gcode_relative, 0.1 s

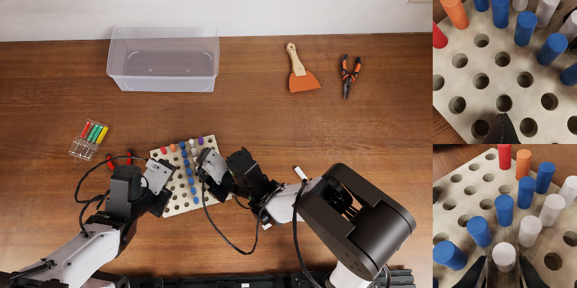R 288 55 28, 41 71 -57, 85 -52 -2, 24. L 260 153 29, 54 -36 -76, -55 -84 1, 0. Camera 68 29 794, 37 -2 -93, -3 -100 1

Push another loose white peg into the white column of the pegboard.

T1 G91 G1 X-5.0 Y-7.3 Z9.7 A-2.9 B1.3 C2.7 S24.6
T2 G91 G1 X0.0 Y0.0 Z-0.6
